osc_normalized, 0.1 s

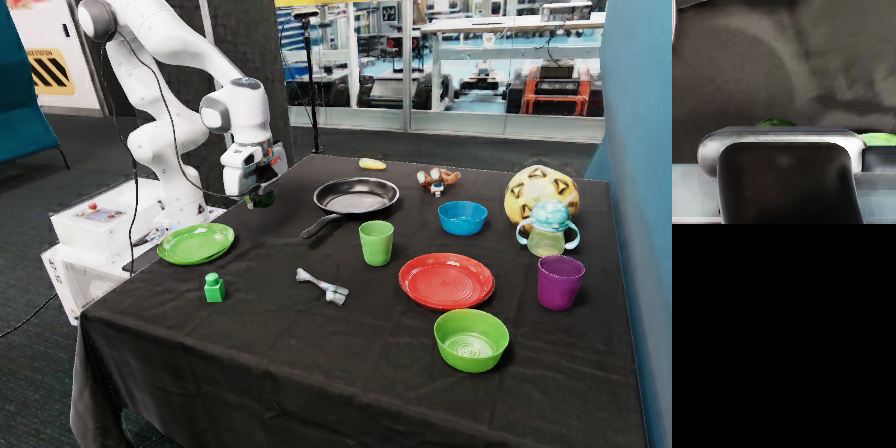R 362 -92 102, -4 -1 -100, -7 -100 1, 59. Camera 1008 -912 554, -42 78 -47, 90 44 -7

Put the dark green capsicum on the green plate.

[-0.051, -0.063, 0.000, 0.001, 0.005, -0.005, 0.53]
